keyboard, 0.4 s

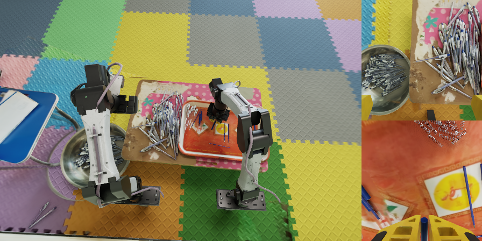R 180 926 486, 0 100 -3, 90 -1 -43, 6. L -222 667 416, 4 88 48, 100 -1 -5, 94. Camera 984, 1 89 46, 100 -1 0

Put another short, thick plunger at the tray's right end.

R> d49 r1 w1 q4 x6
